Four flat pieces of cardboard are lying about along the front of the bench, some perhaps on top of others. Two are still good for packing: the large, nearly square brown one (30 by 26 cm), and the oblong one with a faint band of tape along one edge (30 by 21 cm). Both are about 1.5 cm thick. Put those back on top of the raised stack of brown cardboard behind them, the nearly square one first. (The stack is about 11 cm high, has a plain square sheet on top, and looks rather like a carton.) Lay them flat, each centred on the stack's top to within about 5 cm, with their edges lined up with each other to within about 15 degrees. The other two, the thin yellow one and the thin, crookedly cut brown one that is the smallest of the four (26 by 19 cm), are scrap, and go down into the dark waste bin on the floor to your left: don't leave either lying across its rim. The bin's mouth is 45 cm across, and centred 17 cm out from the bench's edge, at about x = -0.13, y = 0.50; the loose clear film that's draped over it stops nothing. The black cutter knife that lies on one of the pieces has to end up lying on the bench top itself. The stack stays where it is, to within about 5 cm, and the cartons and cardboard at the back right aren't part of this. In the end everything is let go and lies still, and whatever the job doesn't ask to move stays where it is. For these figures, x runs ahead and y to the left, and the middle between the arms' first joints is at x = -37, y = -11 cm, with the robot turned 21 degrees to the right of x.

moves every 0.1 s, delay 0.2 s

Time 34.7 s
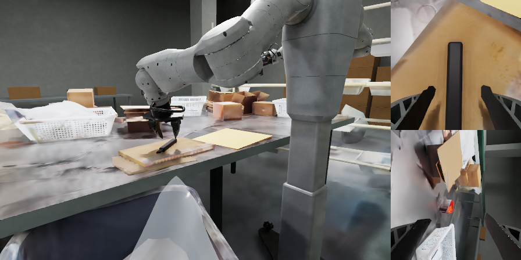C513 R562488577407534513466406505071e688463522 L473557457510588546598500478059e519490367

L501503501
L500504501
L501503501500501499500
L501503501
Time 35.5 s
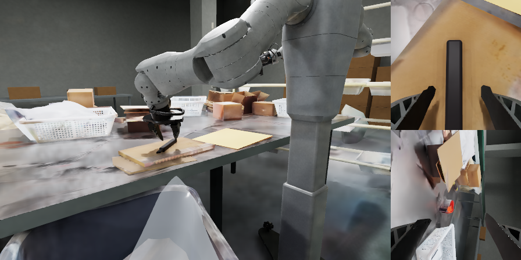C513 R562488577407534513466406505071e688463522 L473559457511588546597500477059e519491368

L501503501
L501503501500501500500
L501503501
L500503501
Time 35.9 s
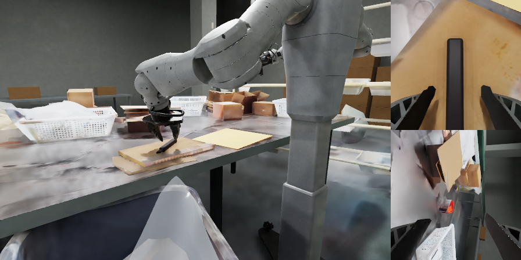C513 R562488577407534513466406505071e688463522 L473560457511588545597500477059e519491369

L500503500
L500503500
L501503501
L501503501
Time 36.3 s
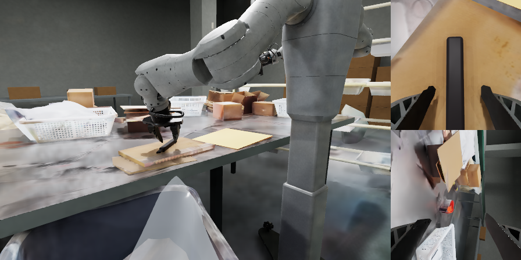C513 R562488577407534513466406505071e688463522 L473561457511589545597500476059e518491369

L501503501
L501503501501500500487
L501503501501500500487
L501504500500500500493
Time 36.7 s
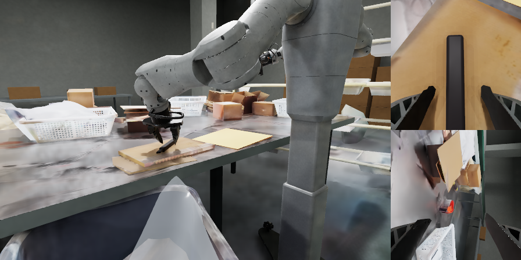C513 R562488577407534513466406505071e688463522 L473562457511588545597500476056e519491369

L501504500
L501504501
L501503501
L502503500
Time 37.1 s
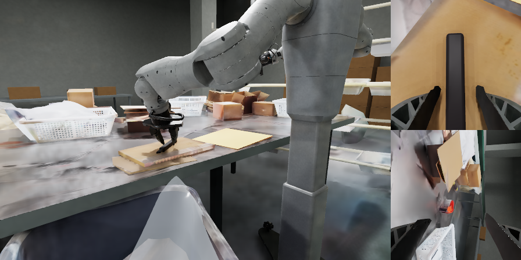C513 R562488577407534513466406505071e688463522 L473564457511589545597500476046e519492369

L501503500
L501504500
L501504500
L501503501
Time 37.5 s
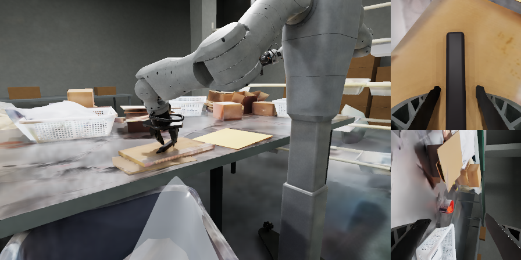C513 R562488577407534513466406505071e688463522 L473564457511589545597500476046e519492370

L501503501
L502504501
L501504501
L502502500500500499490
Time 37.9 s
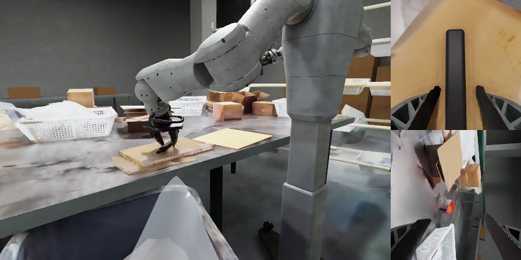C513 R562488577407534513466406505071e688463522 L473565457511589545597500476046e519493370

L500500500500500500490
L500500500500500500493
hold
hold
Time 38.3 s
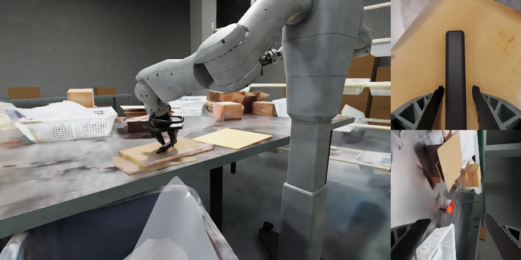C513 R562488577407534513466406505071e688463522 L473565457511588545597500476038e519493370

hold
hold
L500500500500500500464
L500499500500500500464
L496483497500500500478
